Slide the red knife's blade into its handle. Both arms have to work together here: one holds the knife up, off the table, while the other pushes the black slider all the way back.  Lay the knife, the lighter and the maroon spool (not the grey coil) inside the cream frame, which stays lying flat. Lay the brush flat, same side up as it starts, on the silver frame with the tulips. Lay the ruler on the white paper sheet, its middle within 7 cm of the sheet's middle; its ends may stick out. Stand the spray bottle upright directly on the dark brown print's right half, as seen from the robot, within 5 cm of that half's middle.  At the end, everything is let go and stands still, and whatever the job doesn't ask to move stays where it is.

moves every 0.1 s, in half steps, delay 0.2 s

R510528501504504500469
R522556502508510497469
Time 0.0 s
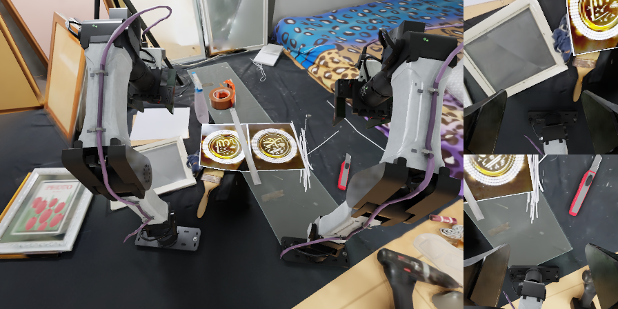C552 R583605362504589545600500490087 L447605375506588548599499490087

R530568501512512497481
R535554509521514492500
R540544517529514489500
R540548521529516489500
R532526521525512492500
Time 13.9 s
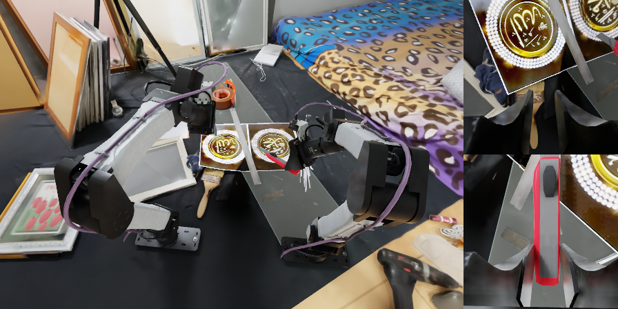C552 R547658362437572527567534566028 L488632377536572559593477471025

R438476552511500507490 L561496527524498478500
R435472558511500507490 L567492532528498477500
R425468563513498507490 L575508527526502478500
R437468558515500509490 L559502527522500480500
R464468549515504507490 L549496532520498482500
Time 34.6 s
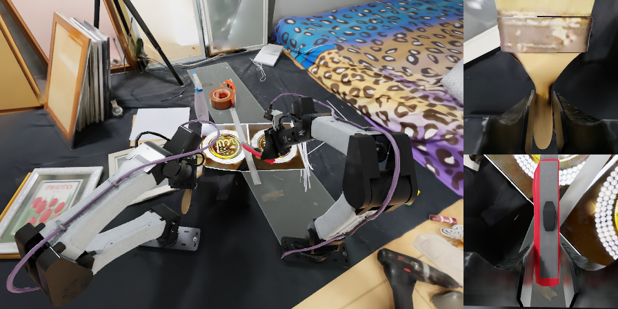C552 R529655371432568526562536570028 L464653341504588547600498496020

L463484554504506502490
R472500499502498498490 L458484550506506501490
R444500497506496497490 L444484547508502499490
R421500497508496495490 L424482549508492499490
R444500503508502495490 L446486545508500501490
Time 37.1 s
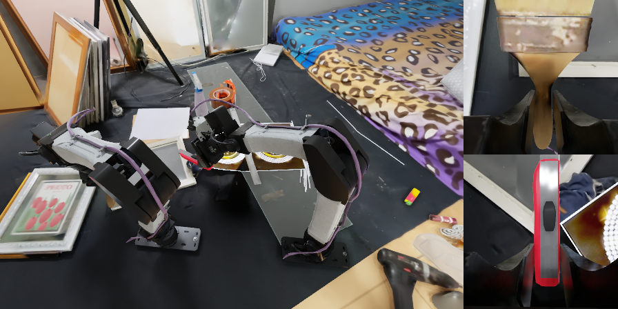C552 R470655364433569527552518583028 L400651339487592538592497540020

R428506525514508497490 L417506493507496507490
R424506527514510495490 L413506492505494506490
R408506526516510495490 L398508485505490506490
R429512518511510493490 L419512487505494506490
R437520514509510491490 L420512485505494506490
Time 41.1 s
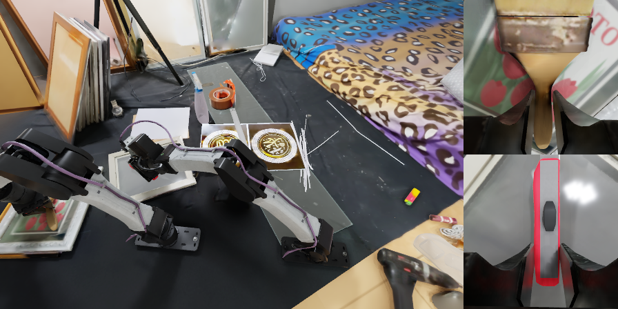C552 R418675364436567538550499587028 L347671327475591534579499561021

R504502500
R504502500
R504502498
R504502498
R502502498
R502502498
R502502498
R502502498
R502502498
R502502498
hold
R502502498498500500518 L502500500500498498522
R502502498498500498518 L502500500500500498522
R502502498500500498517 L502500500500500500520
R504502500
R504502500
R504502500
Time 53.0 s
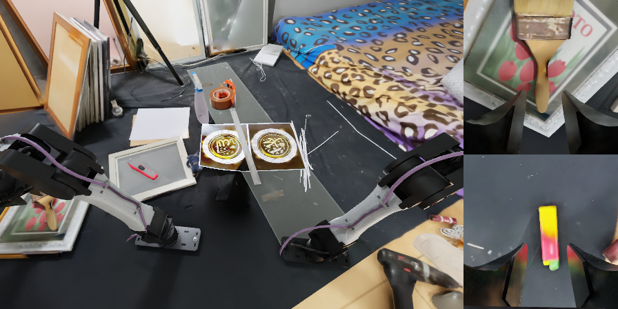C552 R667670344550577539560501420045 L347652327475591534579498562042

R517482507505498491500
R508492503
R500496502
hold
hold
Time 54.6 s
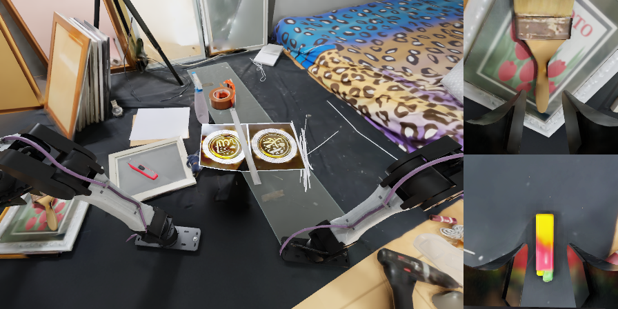C552 R669673344553571546565499424045 L347652327475591534579498562042

R483544493497500506500
R483542493497500506500
R483534493497500506500
R483528493499500506500
R483526493499500506500
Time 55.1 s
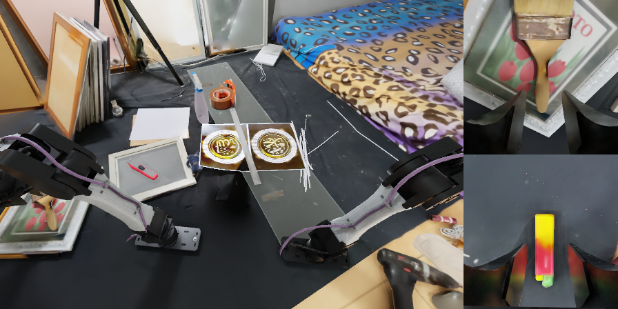C552 R669676344553571546566499424045 L347652327475591534579498562042

R483526493497500506500
R481526492497500508500
R485524493497500506500
R490516495
R494508497
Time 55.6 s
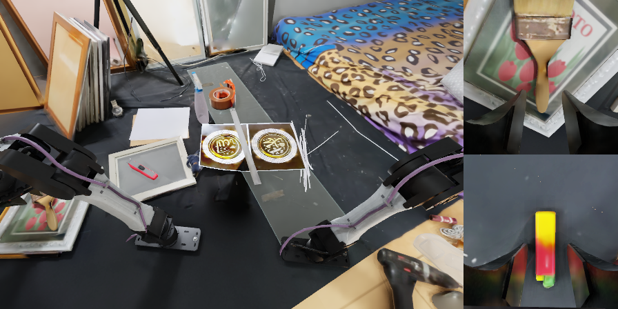C552 R668678343552572545566500425045 L347652327475591534579498562042

R494508497
R494506497498500504460
R494502497498500504460
R492502497498500504471
R492502497498500504480
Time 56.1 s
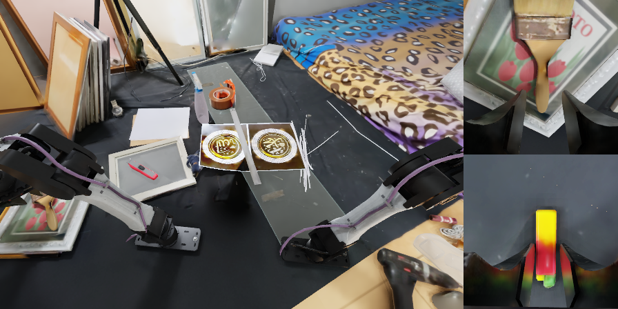C552 R668678344553572546566500425021 L347652327475591534579498562042

R494502497498500504480
R492502497498500504480
R492502497
R492502497
R494502497
R494502497
R494500497
R496500496
R496500496
R496500496
R496500498
R496500498
R496500498
R496500498
R496500498
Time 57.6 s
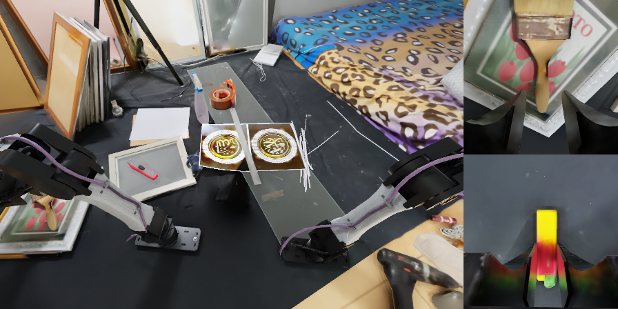C552 R668678343552572546566500425021 L347652327475591534579498562042

hold
hold
hold
hold
hold
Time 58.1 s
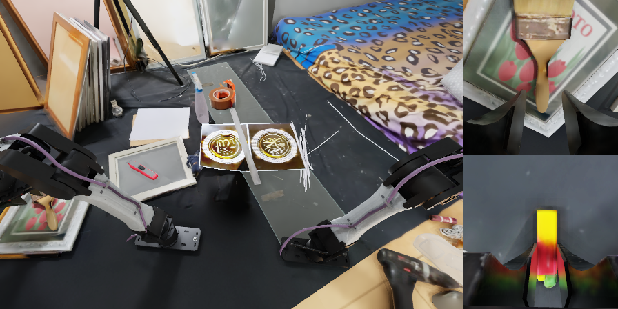C552 R667678343552573546566500425021 L347652327475591534579498562042

R498456500
R496412500
R476374506502490498490
R472340519505478488490
R447342533508464481490
R422362543511454483490
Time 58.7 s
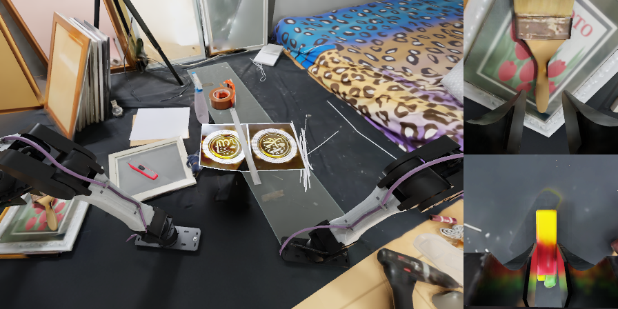C552 R660668341544579543567503426021 L347652327475591534579498562042

R410404548509454485490
R412438548509458487490
R415462542509464489490
R445472535509474489490
R451468539513476485490
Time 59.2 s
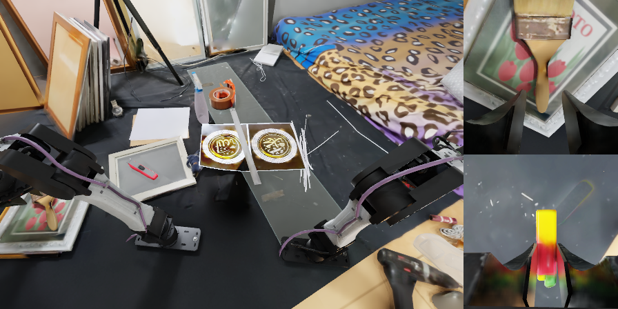C552 R641653344534578553581503442021 L347652327475591534579498562042

R450466543515474483490
R436468546515472483490
R456466544515476483490
R456466542515476483490
R452470542515476485490
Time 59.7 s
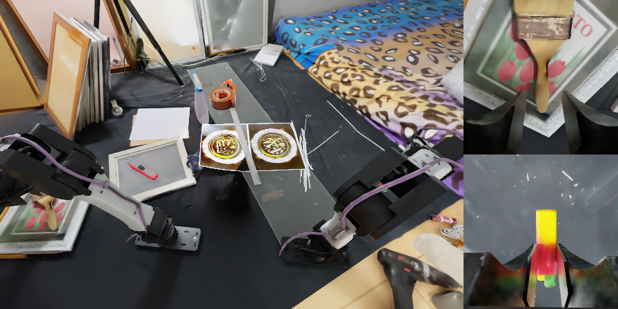C552 R625653346526579556588504453021 L347652327475591534579498562042

R436472544515472485490
R453470540517478484490
R453470540517478484490
R449472541517478486490
R434472546517476486490
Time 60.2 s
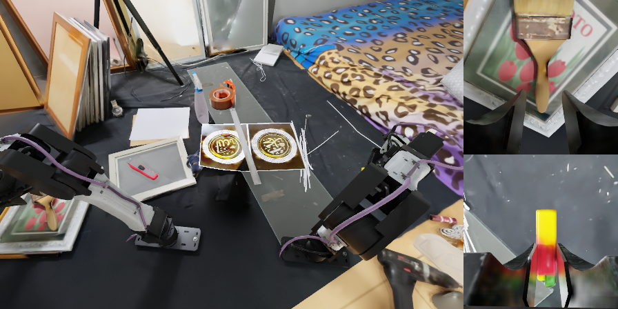C552 R612653349519578559594504465021 L347652327475591534579498562042

R453472540517482488490
R455472540515484489490
R451476539515486489490
R433476542515482491490
R453474538517488490490
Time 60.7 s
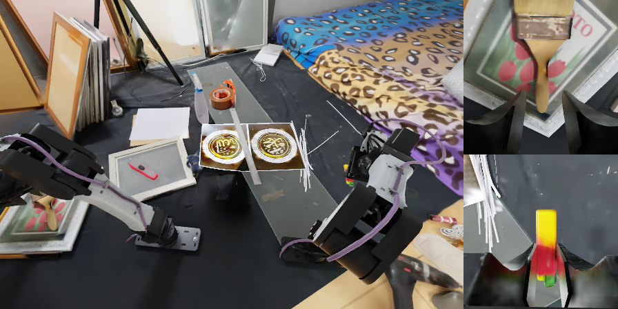C552 R597653352509578562598504481021 L347652327475591534579498562042

R457474540517490490490
R451476541517490490490
R434476544517484492490
R454472542519490492490
R454472544520492494490
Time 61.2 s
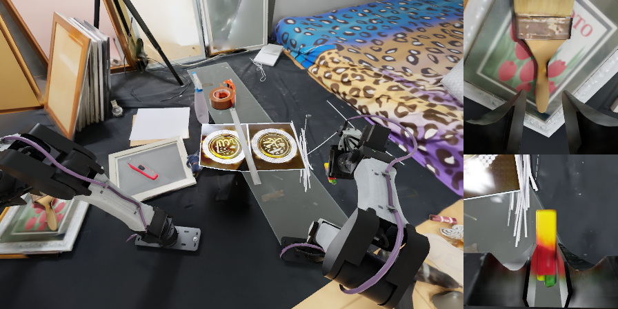C552 R581654354500578562600503496021 L347652327475591534579498562042

R446474547520492494490
R428472551520486496490
R448470549522492496490
R451468553524494498490
R443468557526494498490
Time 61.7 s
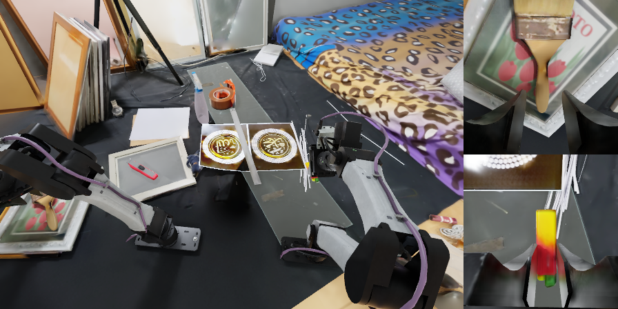C552 R567655355492580560599503510021 L347652327475591534579498562042

R423468561526488500490
R441468563526492500490
R440468568528494501490
R432462574530492503490
R411458578531486505490
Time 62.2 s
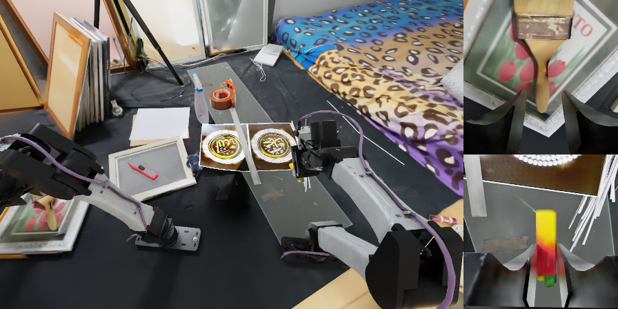C552 R556656355488582557598501520021 L347652327475591534579498562042

R429454577531492507490
R423446583535492509490
R413442586537492511490
R395444588535486513490
R413444582533490513490
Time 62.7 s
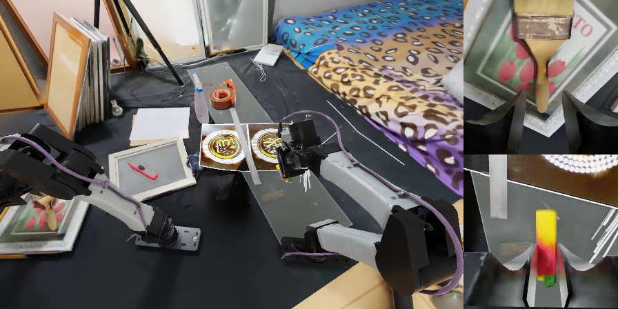C552 R543659356482583553595499533021 L347652327475591534579498562042

R411444582533492515490
R401442581534490517490
R383446583532484517490
R400446577532488517490
R399446577532490519490
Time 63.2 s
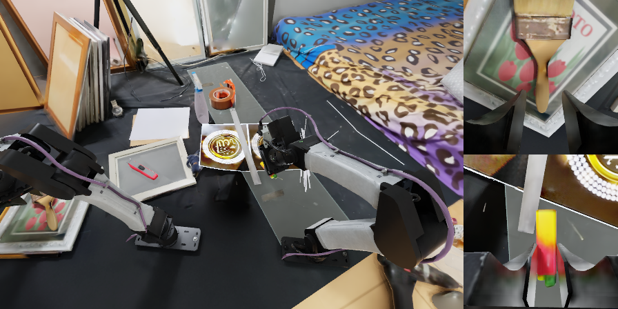C552 R529659360476583551590499544021 L347652327475591534579498562042

R392446576530488519490
R374448578530484519490
R392448572530488521490
R390450570528488522490
R386450568526486522490
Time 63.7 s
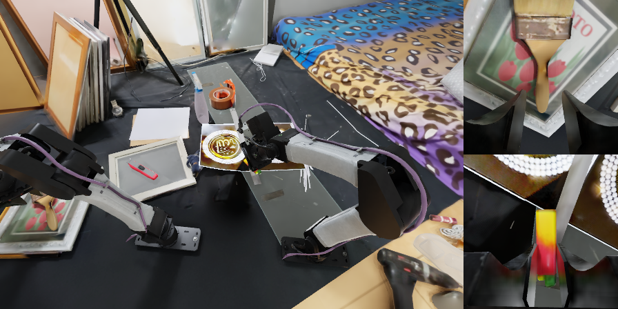C552 R515659364470582548584499554021 L347652327475591534579498562042

R368450572526480522490
R385452563526484522490
R383454561524482522490
R377454559524480522490
R361456561524474522490
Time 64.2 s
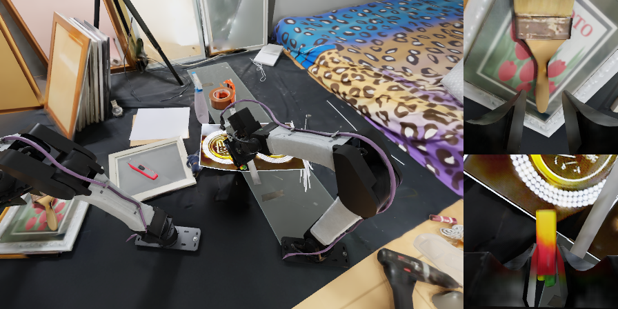C552 R503659367466582546579499561021 L347652327475591534579498562042

R380460551522478522490
R380460547520476522490
R374460549520476522490
R358460551520472522490
R379466541518476520490
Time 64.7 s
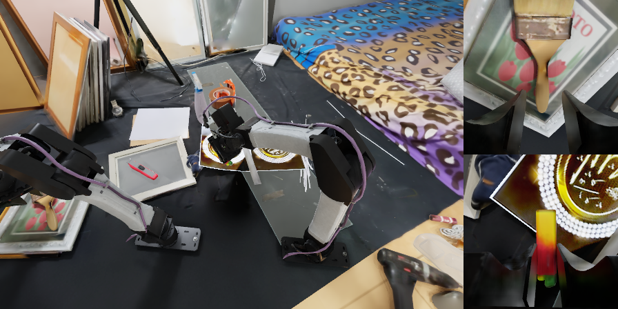C552 R488658372460581543572499569021 L347652327475591534579498562042

R385470534516476519490
R383472535514474519490
R367472538514472519490
R386476528514474517490
R390480524511474515490
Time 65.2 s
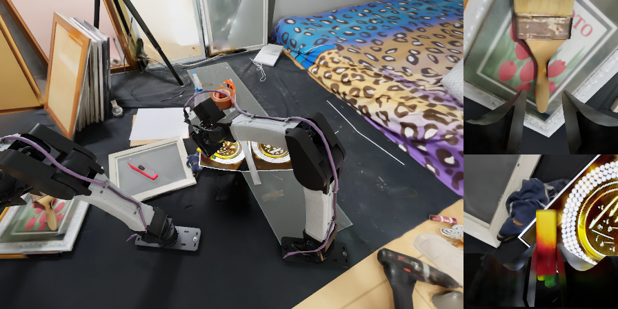C552 R471657377452579539563500577021 L347652327475591534579498562042

R386480524511474515490
R370480530512474517490
R389484520509478515490
R393492516509476513490
R391498518507474513490
